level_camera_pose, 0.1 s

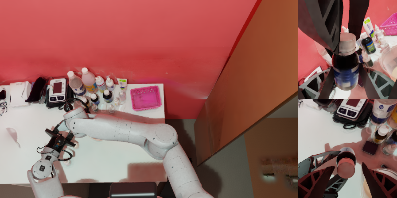R -347 1131 358, -36 88 30, 83 16 54, 52. L -368 1172 369, 33 18 92, 81 45 -38, 39. Camera 1310, 1 92 38, 100 -1 0
R413783340464588530583516554052 L408793342533518592581545462039

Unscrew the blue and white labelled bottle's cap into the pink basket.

R412782339464589529583516554036 L408793342533518592581545462000
